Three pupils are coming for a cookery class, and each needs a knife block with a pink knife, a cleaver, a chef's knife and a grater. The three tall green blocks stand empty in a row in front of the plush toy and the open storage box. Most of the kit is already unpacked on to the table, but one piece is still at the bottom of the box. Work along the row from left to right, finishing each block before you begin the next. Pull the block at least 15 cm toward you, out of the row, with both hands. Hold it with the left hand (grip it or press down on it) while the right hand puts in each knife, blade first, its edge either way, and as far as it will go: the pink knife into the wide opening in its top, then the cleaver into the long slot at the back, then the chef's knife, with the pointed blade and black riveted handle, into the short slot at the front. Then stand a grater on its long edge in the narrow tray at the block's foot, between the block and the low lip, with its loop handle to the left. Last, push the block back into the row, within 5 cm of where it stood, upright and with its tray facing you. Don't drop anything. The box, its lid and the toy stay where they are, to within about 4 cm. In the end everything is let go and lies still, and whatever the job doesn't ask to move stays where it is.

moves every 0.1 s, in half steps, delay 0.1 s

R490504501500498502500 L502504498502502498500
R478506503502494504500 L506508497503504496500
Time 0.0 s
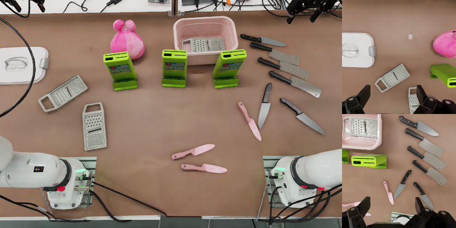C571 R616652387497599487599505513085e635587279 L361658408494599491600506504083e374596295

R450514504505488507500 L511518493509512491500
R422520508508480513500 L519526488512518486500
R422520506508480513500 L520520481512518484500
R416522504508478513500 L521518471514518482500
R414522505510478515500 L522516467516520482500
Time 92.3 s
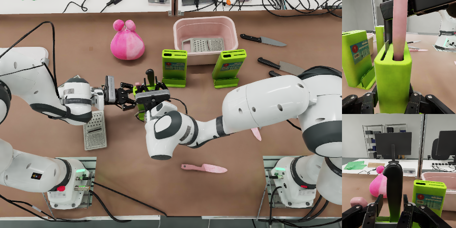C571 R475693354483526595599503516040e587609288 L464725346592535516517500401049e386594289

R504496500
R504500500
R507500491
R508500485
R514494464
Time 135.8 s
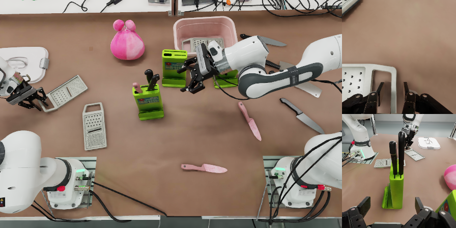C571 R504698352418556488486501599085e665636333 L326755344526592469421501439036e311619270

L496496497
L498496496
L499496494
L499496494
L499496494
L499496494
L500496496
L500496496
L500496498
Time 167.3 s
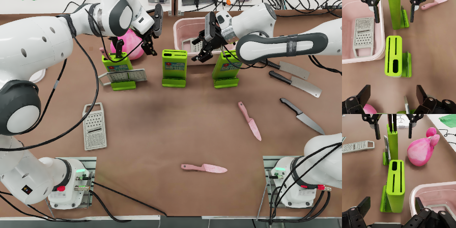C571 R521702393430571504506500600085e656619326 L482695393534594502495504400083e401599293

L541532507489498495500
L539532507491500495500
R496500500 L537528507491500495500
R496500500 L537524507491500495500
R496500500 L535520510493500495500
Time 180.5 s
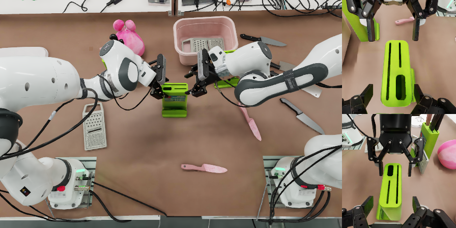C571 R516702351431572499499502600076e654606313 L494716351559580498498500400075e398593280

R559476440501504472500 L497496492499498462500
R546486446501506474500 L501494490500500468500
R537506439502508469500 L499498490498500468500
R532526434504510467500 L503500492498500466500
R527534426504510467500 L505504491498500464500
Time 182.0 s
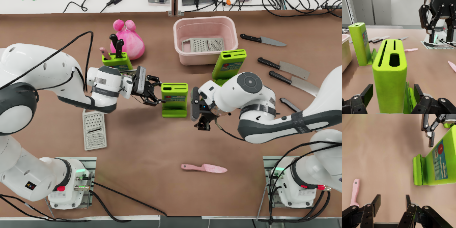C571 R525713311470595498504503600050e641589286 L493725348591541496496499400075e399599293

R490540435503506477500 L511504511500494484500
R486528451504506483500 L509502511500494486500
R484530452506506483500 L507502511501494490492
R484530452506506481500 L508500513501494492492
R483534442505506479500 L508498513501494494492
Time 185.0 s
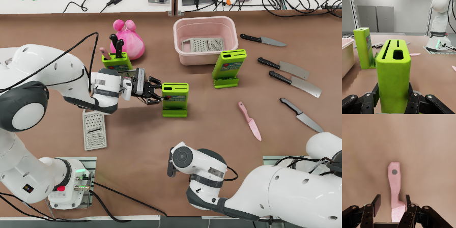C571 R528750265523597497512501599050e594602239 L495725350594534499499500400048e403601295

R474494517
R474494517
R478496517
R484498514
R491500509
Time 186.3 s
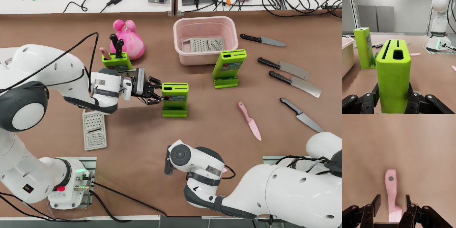C571 R525750267520598498511500599050e593603239 L495725350594535499499500400048e403601295

R493502489
R493508493
R496514497
R498514500
R498516502
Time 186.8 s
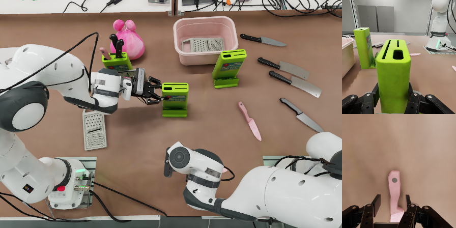C571 R524751266521598498510500600050e592604238 L495725350594535499499500400048e403601295

R498518502
R498514502
R498516502
R498518502
R496514502
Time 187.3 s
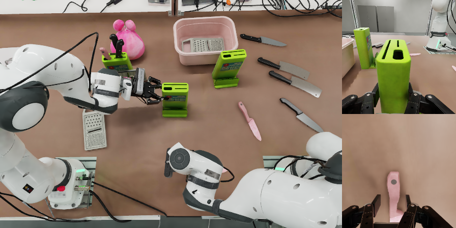C571 R524754266521598499510499600050e591605237 L495725350594535499499500400048e403601295

R496516502
R496516502
R496514500
R496510500
R496506500
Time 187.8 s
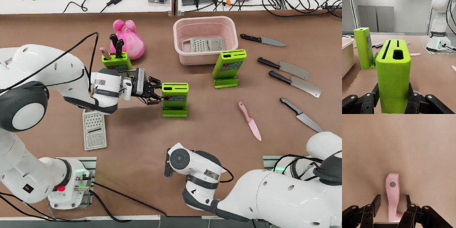C571 R525756266521598499510499600050e589606237 L495725350594535499499500400048e403601295

R496502500
R496500500
hold
hold
hold
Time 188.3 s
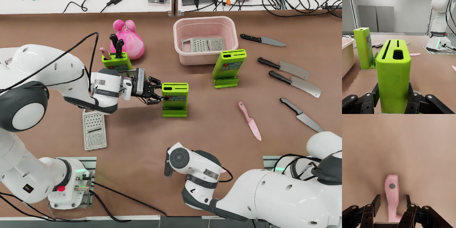C571 R524756267520598498510500599050e589607237 L495725350594535499499500400048e403601295

hold
hold
hold
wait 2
R500498500500500500460
R500498500500500500460
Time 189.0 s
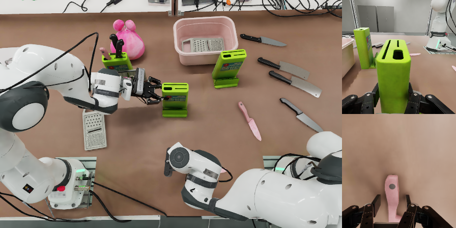C571 R524756266520598498510500599049e589607237 L495725350594535499499500400048e403601295

R500498500500500500460
R500498500500500500468
R502500500500500500477
R502500500500500498477
R502500500500500498477
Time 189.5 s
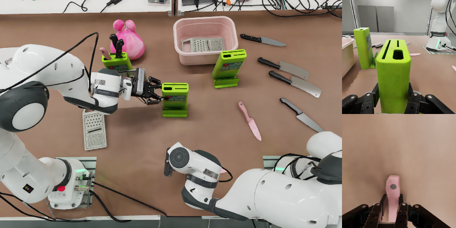C571 R524756266520598498510500599024e589607237 L495725350594535499499500400048e403601295

R502500500
R502500500
R502500500
R502500500
R500492500
R500484500
R498460502500500502490
R499438506502502502490
R498402514503508506490
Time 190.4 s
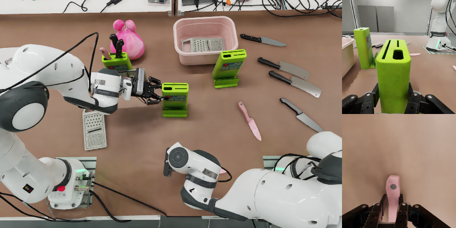C571 R523753267520598498510500600024e592604238 L495725350594535499499500400048e403601295

R498374516505514507490
R495354525505524511490
R496346531506530515490
R495352543508532517490
R496362549510534519490e607432598
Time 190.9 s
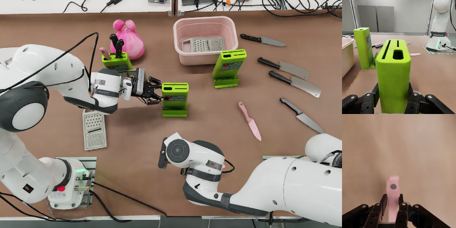C571 R516727277512599505524492597024e604595247 L495725350594535499499500400048e403601295

R493376555513536521490e600444608
R489388558517536522490
R487404556519536522490
R482414553517536524490
R476422549513534527490
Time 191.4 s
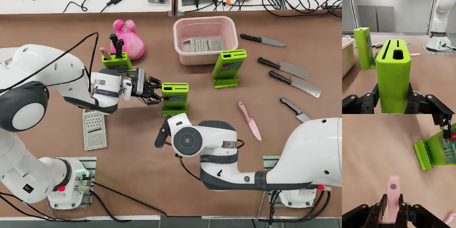C571 R512705293501597523546479586024e617588263 L495725350594535499499500400048e403601295

R469420556516534528490
R465416563522532528490
R466418567530532527490
R468422566533532526490
R470426566535530526490
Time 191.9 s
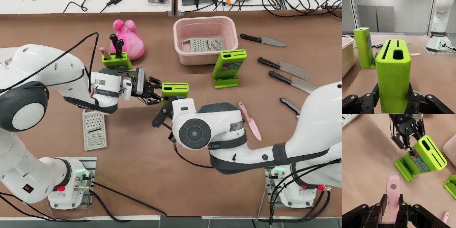C571 R506692307492593537564476573024e623588276 L495725350594535499499500400048e403601295

R470428566535530526490
R470428570536530528490
R471428572538530528490
R471430574540530527490
R471432574542530527490
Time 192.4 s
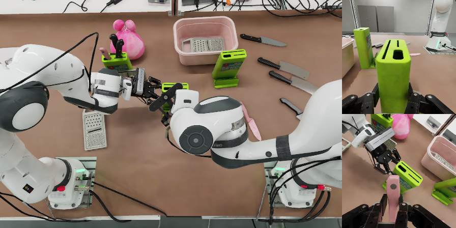C571 R501678322487580558582475552024e623588274 L495725350594535499499500400048e403601295

R471432574544530527490
R469432572546530527490
R468432570546530527490
R468434568546530529490
R470434566548530528490
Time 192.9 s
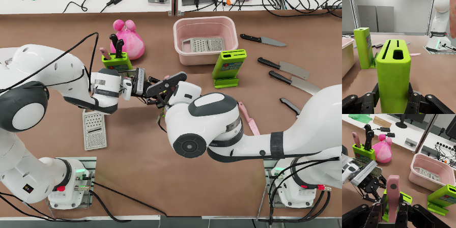C571 R498667334488565575592479532024e618588268 L495725350594535499499500400048e403601295

R472438564548530528490
R474440564548530528490e423530397
R473444560548528528490e416538392
R475446556550528528490
R471464540546522527490
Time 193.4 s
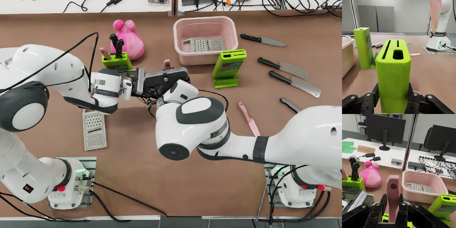C571 R496657346497542591599491507024e607592254 L495725350594535499499500400048e403601295

R467482530541520523490
R470500522530514516490
R474512517522508511490
R475520511513504508490
R477522509509502509490
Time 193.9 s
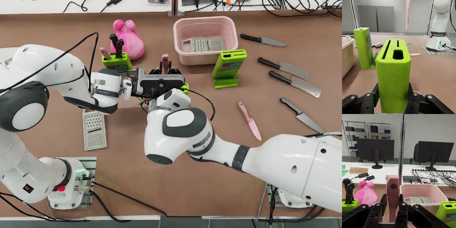C571 R493657349503527596600497498024e597599244 L495725350594535499499500400048e403601295

R481518506505500507490
R481518506503500508490
R480522504501498508490
R482520504501498506490
R484516504501498506490
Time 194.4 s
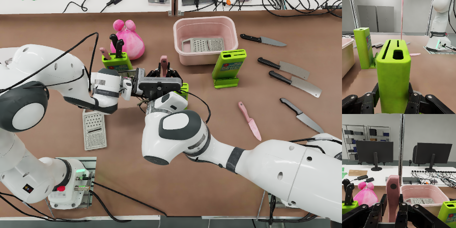C571 R492659349503526596600497498024e595601242 L495725350594535499499500400049e403601295

R484512504501498506490
R484510502501498506490
R484508502501498506490
R486508502501498506490
R488506503
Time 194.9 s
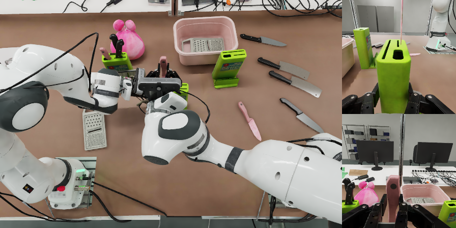C571 R491660349502526596600499498024e594602242 L495725349594535499499500400049e403601295

R492504503
R496502500
hold
hold
hold
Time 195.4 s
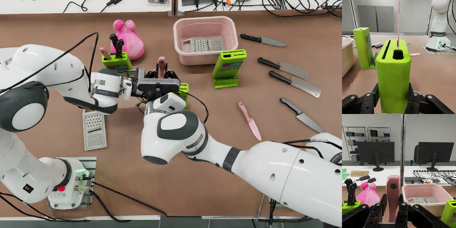C571 R490661350502525597600500498024e592603241 L495725349594535499499500400049e403601295

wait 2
R510510499500500498490
R518520498499498494490
R518536498
R516550498
R512570497
R508586499
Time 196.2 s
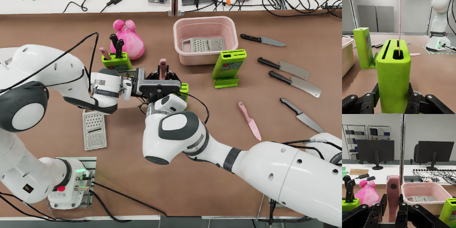C571 R491666349502527596600498499024e591604240 L495725349594535499499500400049e403601295

R506596503
R505594505
R505574505e465540474
R502560502e471536475
R502548500
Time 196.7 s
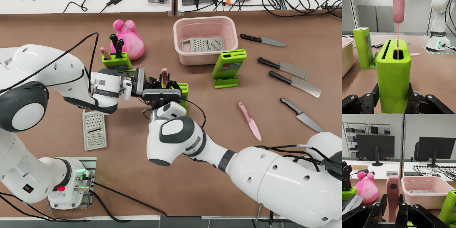C571 R492682350502526596600497499024e586609238 L495725349594535499499500400049e403601295

R504540500
R504536500
R504532500
R506524499
R506520499
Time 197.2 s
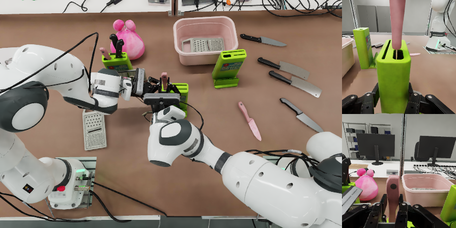C571 R492688350502525597600497499024e583613236 L495725349594535499499500400049e403601295

R506520499
R506522497
R506524497
R506518497
R506512497
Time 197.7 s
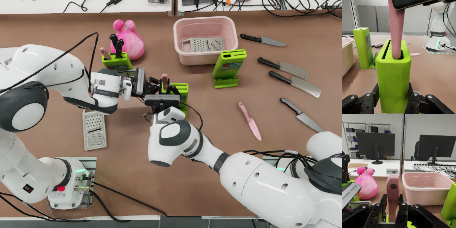C571 R491690350502525597600497499024e582614235 L495725349594535499499500400049e403601295

R506512497
R506512497
R506512497
R506512497
R506512497
R506512497
R505510493
R506508487
R506508483
R505508479
R505510479
R506510481
R506512485
R509512491
R509512491
R509512491
R509512491
R509512491
R509512491
R509512491
R507512491
R509512491
R508510487
R508508483
R507508479
R507508475
R509510475
R509510475
R508512481
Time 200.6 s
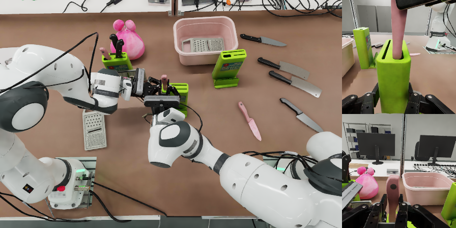C571 R491690349501525597600497499024e582615235 L495725349594535499499500400049e403601295

R509510489
R507502493
R507498495
R505496495
R505496495
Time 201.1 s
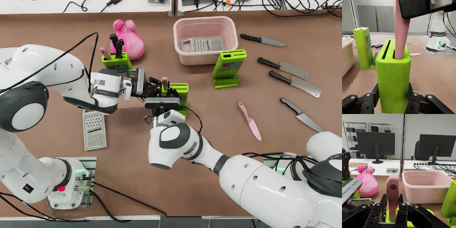C571 R492692348502526597600497499024e581615234 L495725349594535499499500400048e403601295

R505496495
R505496495
R505496495
R505496495
R505496495
R505496495
R503496496
R503496496
R501496496
R501498496
hold
